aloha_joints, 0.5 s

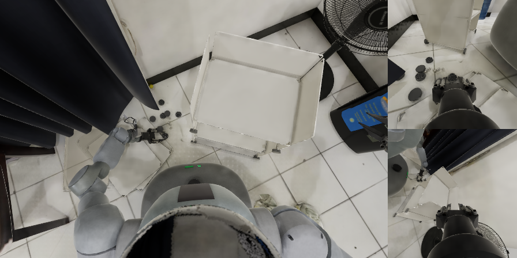R joints -128 40 144 112 46 15 -85, 257 -431 776, 74 51 -45, 56 -9 82, 30. L joints 37 -58 21 -37 -9 -25 50, 405 184 15, 13 -71 -70, -98 -18 0, 46. Camera 136 5 1243, 24 -1 -97, -4 -100 0
[0.649, -1.010, 0.370, -0.654, -0.150, -0.436, 0.868, 0.47, -2.234, 0.705, 2.521, 1.951, 0.805, 0.265, -1.483, 0.31]

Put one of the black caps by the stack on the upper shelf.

[0.673, -0.946, 0.359, -0.770, -0.170, -0.378, 0.873, 0.29, -2.234, 0.705, 2.521, 1.951, 0.805, 0.265, -1.483, 0.31]
